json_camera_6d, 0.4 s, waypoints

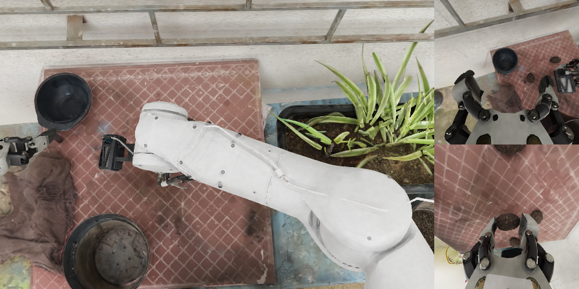R -106 29 887, -9 16 98, 10 -98 17, 49. L -352 -39 741, 19 -62 76, 97 22 -7, 120. Camera 935, 0 -26 -97
{"right": {"position": [-0.106, 0.029, 0.887], "rotation": [-0.991, -0.113, -0.076, 0.099, -0.981, 0.169], "gripper": 0.049}, "left": {"position": [-0.352, -0.039, 0.741], "rotation": [0.122, -0.756, -0.643, 0.973, 0.218, -0.071], "gripper": 0.120}}

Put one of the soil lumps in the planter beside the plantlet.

{"right": {"position": [-0.070, 0.007, 0.836], "rotation": [-0.977, 0.186, -0.108, -0.201, -0.968, 0.153], "gripper": 0.038}, "left": {"position": [-0.352, -0.039, 0.741], "rotation": [0.122, -0.756, -0.643, 0.973, 0.218, -0.071], "gripper": 0.120}}
